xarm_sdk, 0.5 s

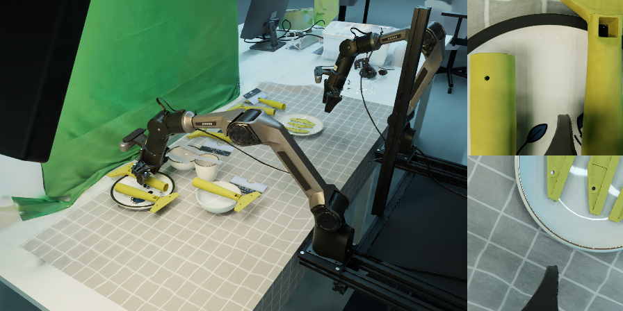R 260 -282 110, 21 13 -97, 48 -88 -1, 73. L 556 360 44, 40 -2 -91, 5 -100 5, 53. Camera -250 1087 746, 48 -71 -52, -83 -56 0
right.set_servo_cartesian([260.2, -282.4, 110.3, -179.5, -14.4, 28.6])
right.set_gripper_position(625)
left.set_servo_cartesian([555.7, 360.3, 44.0, 177.1, -23.7, 3.9])
left.set_gripper_position(455)

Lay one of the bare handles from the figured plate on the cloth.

right.set_servo_cartesian([260.1, -282.4, 110.2, -179.6, -14.4, 28.6])
right.set_gripper_position(616)
left.set_servo_cartesian([556.3, 360.8, 34.8, 177.2, -24.0, 4.0])
left.set_gripper_position(448)
